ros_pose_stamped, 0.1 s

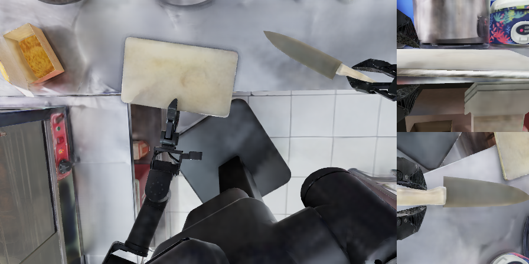R 70 -528 137, 48 28 -83, 50 -87 0, 26. L 301 -31 6, 72 -65 -21, -16 14 -98, 59. Camera 249 -161 868, -10 14 -98, -55 -83 -6
right_pose: {position: {x: 0.0700, y: -0.5277, z: 0.1370}, orientation: {x: -0.924, y: -0.247, z: -0.282, w: 0.074}}
right_gripper: {position: 0.0259}
left_pose: {position: {x: 0.3006, y: -0.0308, z: 0.0064}, orientation: {x: -0.318, y: 0.711, z: -0.573, w: 0.253}}
left_gripper: {position: 0.0585}

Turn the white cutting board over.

right_pose: {position: {x: 0.0698, y: -0.5276, z: 0.1368}, orientation: {x: -0.924, y: -0.247, z: -0.282, w: 0.073}}
right_gripper: {position: 0.0000}
left_pose: {position: {x: 0.3079, y: -0.0344, z: 0.0240}, orientation: {x: -0.316, y: 0.709, z: -0.577, w: 0.255}}
left_gripper: {position: 0.0398}
